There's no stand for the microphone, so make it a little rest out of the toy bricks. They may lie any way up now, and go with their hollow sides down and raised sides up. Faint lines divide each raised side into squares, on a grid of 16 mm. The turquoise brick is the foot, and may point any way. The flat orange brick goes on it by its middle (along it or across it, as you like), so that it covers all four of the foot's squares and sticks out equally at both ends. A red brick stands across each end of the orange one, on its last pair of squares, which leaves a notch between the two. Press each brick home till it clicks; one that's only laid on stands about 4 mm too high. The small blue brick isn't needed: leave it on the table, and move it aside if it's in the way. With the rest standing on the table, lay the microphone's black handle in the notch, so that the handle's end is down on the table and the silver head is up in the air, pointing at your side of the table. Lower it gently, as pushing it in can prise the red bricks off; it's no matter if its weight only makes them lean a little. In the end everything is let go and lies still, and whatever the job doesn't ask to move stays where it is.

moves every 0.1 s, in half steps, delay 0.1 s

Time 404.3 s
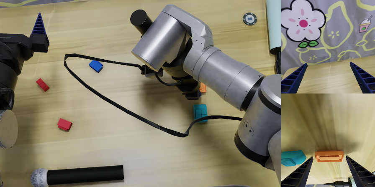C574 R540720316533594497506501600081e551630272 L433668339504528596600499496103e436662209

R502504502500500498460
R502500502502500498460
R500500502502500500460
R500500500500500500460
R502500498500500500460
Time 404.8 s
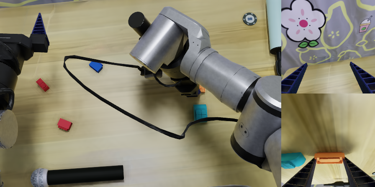C574 R540721316534594498506500600063e549630271 L433668339504528596600499496103e436662209

R500500500500500500460
hold
hold
hold
hold
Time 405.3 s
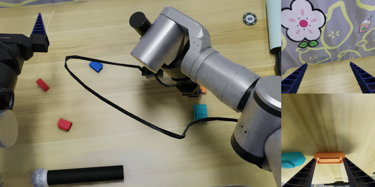C574 R541721316535594497507500600063e552631271 L433668339504528596600499496103e436662209

R502474496508504505490
R507448493515510509490
R513452489521512516490
R509466485527512518490
R514472479527514518490
R512472479526514520490e592488473
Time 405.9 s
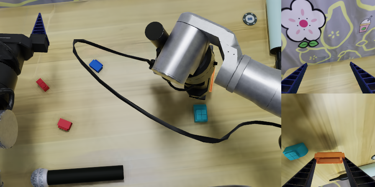C574 R544711314525596512519483597063e573631269 L433668339504528596600499496103e436662209

R513476483526514522490e589484471
R516482479524512522490
R516490477524514522490
R516494481524516522490
R516498479522516524490
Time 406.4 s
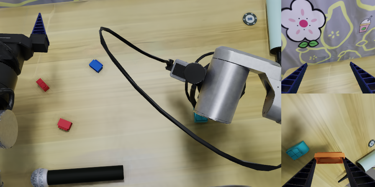C574 R548706310509594533538466586063e594630258 L433668339504528596600499496103e436662209

R518500479522516526490
R518500477522514526490
R518502477520514526490
R518502477520514528490
R520502478520514528490
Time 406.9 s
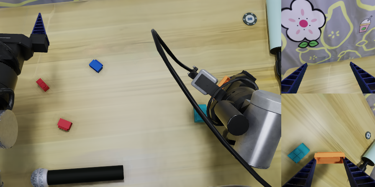C574 R551705306492584553559461571063e609629241 L433668339504528596600499496103e436662209

R520502476518514528490
R520502478518514528490
R522502480518512530490
R524506478516512529490
R528512478516512527490
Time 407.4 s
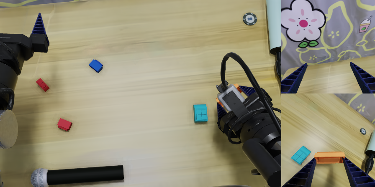C574 R555704302478568569577468556063e616627220 L433668339504528596600499496103e436662209

R526518478516512529490
R528524478514512531490
R532528479514512531490
R534530479514510529490
R536532479514510529490
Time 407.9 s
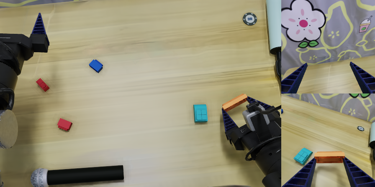C574 R558708298466548581588486546063e609633195 L433668339504528596600499496103e436662209

R531534484510508523490
R527534488505508514490
R521526494503506510490
R512518497502502506490
R508514501
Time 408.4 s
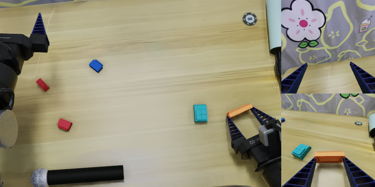C574 R563714295462535586591498541063e592644182 L433668339504528596600499496103e436662209

R506512500502502502490
R504514498
R506516498
R504514500
R504512500
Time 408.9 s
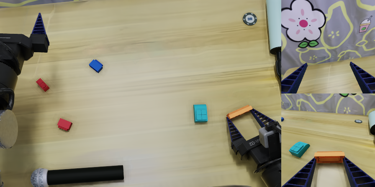C574 R563717295462534586591499540063e589646183 L433668339504528596600499496103e436662209

R504508500
R504504500
hold
hold
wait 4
R500500500500500502515
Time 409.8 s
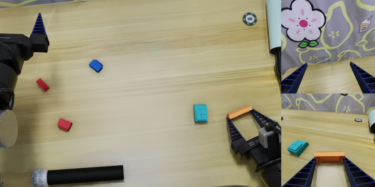C574 R564718295463534586592499540063e588647183 L433668339504528596600499496103e436662209

R500500500500500502515
R500500500500500500512
hold
hold
hold
